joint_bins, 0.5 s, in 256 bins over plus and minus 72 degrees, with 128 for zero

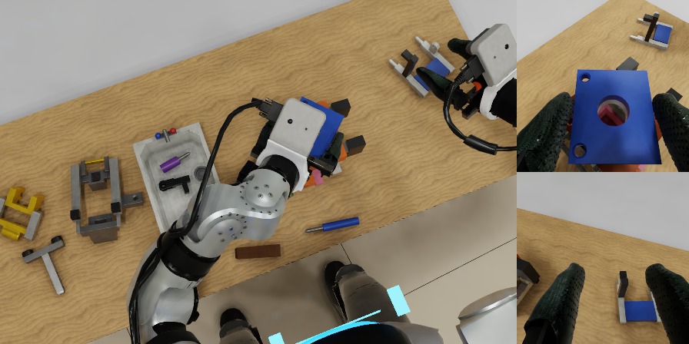R joints -1 -54 -31 -18 49 60 27, 325 -277 185, 85 29 -44, 32 -95 -1, 48. L joints -63 20 -36 -8 -90 70 46, 310 -90 157, 53 -62 -58, -76 -65 0, 62. Camera 85 78 951, 24 -10 -97, -38 -92 0

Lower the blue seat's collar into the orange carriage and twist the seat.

128 128 128 128 128 128 128 167 129 128 128 128 128 128 128 73
